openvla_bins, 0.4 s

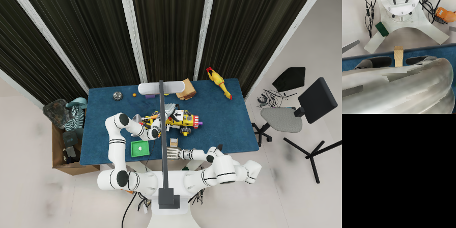R 7 278 1306, 1 46 89, -100 -5 3, 25, tips -6 91 122, -20 113 147, -18 82 83, -33 77 73, -53 77 67. L 48 8 1336, 68 37 63, 7 -89 45, 74, tips -2 73 152, 11 141 162, 19 77 104, 39 77 99, 54 76 80. Camera 1356, 0 -45 -89

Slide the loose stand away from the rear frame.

128 128 128 128 128 128 82 128 128 128 128 128 128 128 128 128 128 128 128 128 128 128 128 128 128 128 128 128 70 128 128 128 128 128 128 128 128 128 128 128 128 128 128 128
